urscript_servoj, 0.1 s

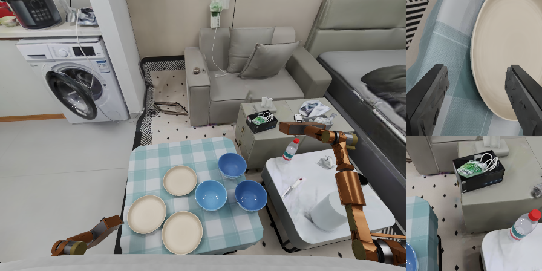R joints 115 -88 -70 -79 12 51 -8, 740 -424 405, 81 1 -58, 2 -100 0, 84. L joints 100 100 -83 -72 -19 26 -37, 366 387 89, 50 -29 -82, 42 -74 52, 32. Base. Camera 73 1 1056, 67 -1 -74, 0 -100 1
servoj([2.0088, -1.5427, -1.2142, -1.3841, 0.2119, 0.8877, -0.1309]) # right
rq_move(0) # right
servoj([1.7388, 1.7436, -1.4568, -1.2591, -0.3333, 0.4580, -0.6526]) # left
rq_move(159) # left
set_base([0.000, 0.000, 0.0000])

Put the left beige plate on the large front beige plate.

servoj([1.7219, 1.7436, -1.4545, -1.2196, -0.3347, 0.4344, -0.6500]) # left
rq_move(164) # left
set_base([0.000, 0.000, -0.0002])
